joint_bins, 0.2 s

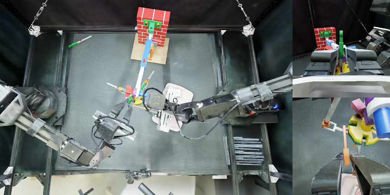R joints 16 -8 26 -40 35 57, -51 -26 216, 17 70 -69, 97 -24 0, 7. L joints -35 13 11 82 93 -115, -39 40 287, 87 -49 -9, -49 -87 0, 7. Camera -165 -10 877, 23 -1 -97, -1 -100 1

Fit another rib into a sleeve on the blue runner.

128 128 128 128 128 128 0 127 130 129 127 128 125 0
